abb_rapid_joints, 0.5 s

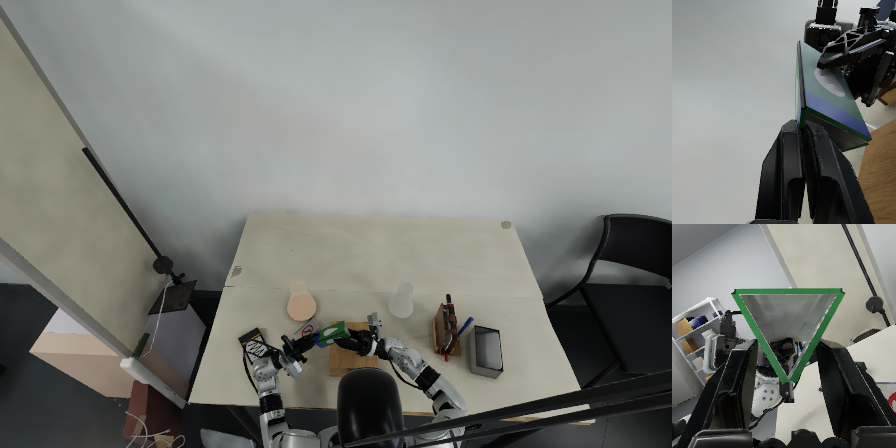R joints -44 -35 38 0 79 14 40, 279 57 197, 15 95 27, 88 0 -47, 35. L joints -22 22 18 11 -22 -53 -67, 279 115 192, 37 -88 29, -42 -44 -79, 3. Camera -116 59 1077, 68 0 -73, -1 -100 -1
T_ROB_R: MoveAbsJ [-44.5,-35.2,38.2,-0.4,78.8,13.7,40.1], vmax, fine, tool0;
T_ROB_R: g_MoveTo 34.6;
T_ROB_L: MoveAbsJ [-21.5,22.2,17.6,11.1,-22.2,-53.4,-67.3], vmax, fine, tool0;
T_ROB_L: g_MoveTo 2.8;

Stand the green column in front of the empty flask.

T_ROB_R: MoveAbsJ [-44.4,-35.1,38.2,-0.4,78.7,13.8,40.0], vmax, fine, tool0;
T_ROB_R: g_MoveTo 24.1;
T_ROB_L: MoveAbsJ [-21.5,22.1,17.6,11.6,-22.8,-53.8,-67.5], vmax, fine, tool0;
T_ROB_L: g_MoveTo 17.8;
